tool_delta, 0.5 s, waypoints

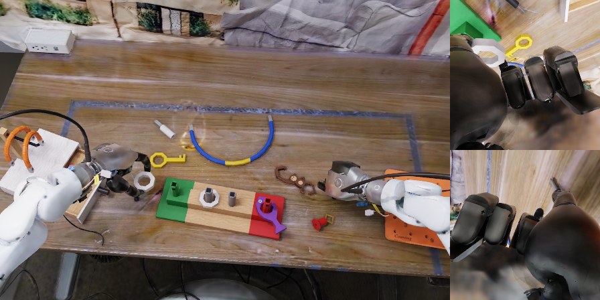R 305 1051 520, 23 87 44, 88 0 -47, 27, tips 0 -143 243, -1 -180 243, 9 -146 145, 33 -145 138, 48 -147 128. L -207 986 499, 26 97 -3, 14 0 99, 48, tips -41 141 234, -40 201 233, -13 155 133, 7 158 128, 24 168 121. Camera 1105, 0 86 52, 100 0 0

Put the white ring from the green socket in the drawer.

R500500500500500500502t500500500 L671474507496500486452i500500500
